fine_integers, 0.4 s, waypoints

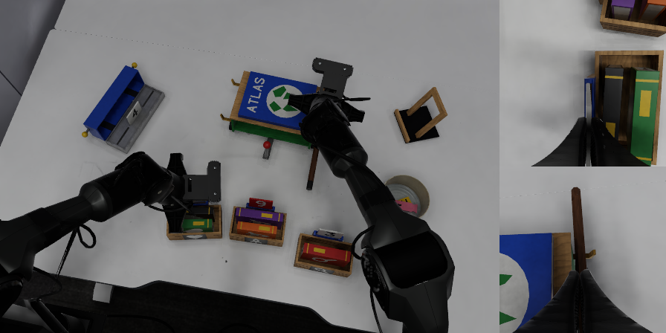R 531 -103 142, 66 -5 -75, -8 -100 -1, 0. L 286 134 102, 21 -13 -97, -96 -22 -18, 2. Camera 30 -37 944, 38 7 -92, 19 -98 0
53117,-10270,14207,29144,-1237,10992,0,28565,13365,10193,-23927,19460,-3848,237

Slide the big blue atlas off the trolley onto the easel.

53467,-9716,14204,29069,-671,11326,15,28565,13365,10194,-23928,19459,-3849,0
